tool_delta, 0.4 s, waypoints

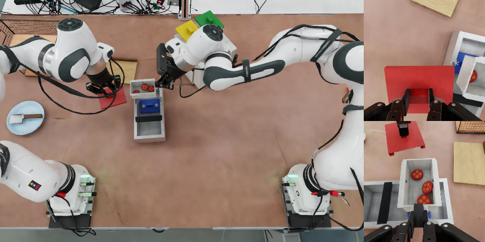R -97 838 482, -57 82 -5, -7 1 100, 17. L -306 828 427, 3 99 -10, 96 0 29, 32. Camera 1044, 0 94 34, 100 0 0

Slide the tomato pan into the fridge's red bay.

R500500499500500499483 L502515497498497497468
